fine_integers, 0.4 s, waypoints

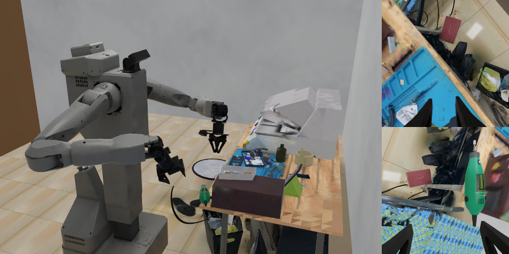R 466 -343 133, 24 46 -85, 85 32 42, 74. L 554 12 126, 3 -33 -94, -73 64 -25, 25. Base. Head 0 57. Camera 972 -1655 882, -30 89 -34, 95 32 0
46585,-34309,13311,-15994,-25217,-8326,7396,55421,1202,12584,11942,-27489,4831,2472,0,0,0,0,9989

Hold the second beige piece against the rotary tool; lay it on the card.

46585,-34312,13299,-16024,-25216,-8194,7438,55398,1199,12544,12004,-27468,4862,2441,1967,248,0,0,9989
